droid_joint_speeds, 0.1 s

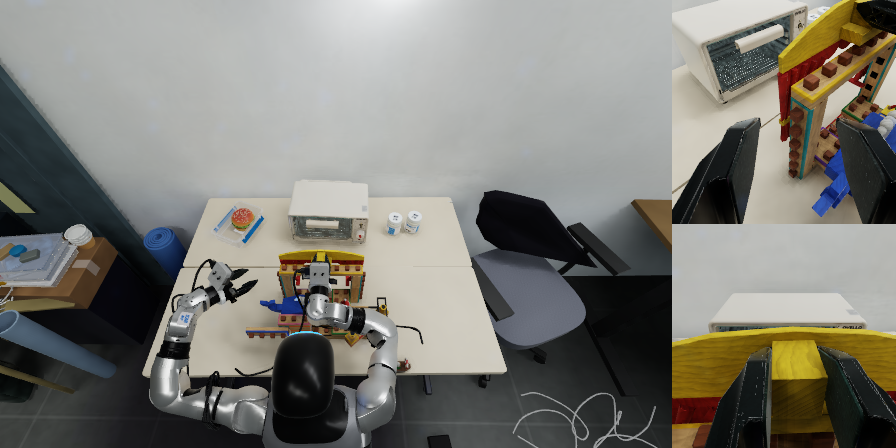R joints -81 -28 48 -15 75 22 -84, 387 -15 260, 100 -3 0, -3 -100 0, 24. L joints -45 97 -7 0 -83 39 -39, 327 185 262, 65 -69 -31, -73 -69 0, 43. Camera -111 -44 1030, 63 -2 -78, -2 -100 1

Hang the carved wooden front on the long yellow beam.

[-0.01, -0.02, -0.01, 0.00, 0.00, 0.03, -0.01, 0.88, 0.00, 0.00, 0.00, 0.00, 0.00, 0.00, 0.00, 0.46]
